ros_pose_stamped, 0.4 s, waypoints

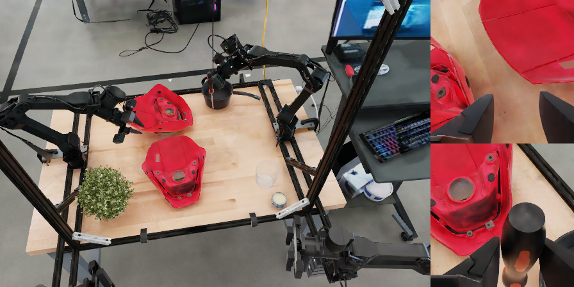R 199 -150 225, 27 70 -66, 89 -44 -11, 23. L 12 164 170, -3 -70 -72, -87 36 -32, 26. Camera -888 5 1172, 61 -10 -79, -16 -99 0
right_pose: {position: {x: 0.1991, y: -0.1497, z: 0.2249}, orientation: {x: -0.785, y: -0.461, z: -0.322, w: 0.259}}
right_gripper: {position: 0.0229}
left_pose: {position: {x: 0.0125, y: 0.1643, z: 0.1704}, orientation: {x: 0.465, y: -0.801, z: 0.318, w: 0.203}}
left_gripper: {position: 0.0259}

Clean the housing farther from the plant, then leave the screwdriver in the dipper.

right_pose: {position: {x: 0.1892, y: -0.1423, z: 0.2092}, orientation: {x: -0.767, y: -0.490, z: -0.327, w: 0.255}}
right_gripper: {position: 0.0000}
left_pose: {position: {x: 0.0272, y: 0.1634, z: 0.1644}, orientation: {x: 0.512, y: -0.770, z: 0.331, w: 0.188}}
left_gripper: {position: 0.0262}
